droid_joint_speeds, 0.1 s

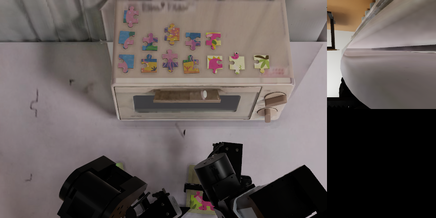R joints 26 112 36 12 17 31, 319 -140 15, 48 -8 -87, 15 99 -1, 20. L joints -39 150 31 95 25 14, 262 -50 12, 40 -84 -37, 90 43 1, 0. Camera 7 3 1112, 41 -1 -91, -3 -100 0

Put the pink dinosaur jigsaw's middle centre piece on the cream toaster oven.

[0.00, -0.02, -0.01, -0.01, 0.00, 0.00, 0.76, -0.01, 0.00, -0.01, 0.01, 0.00, 0.00, 1.00]
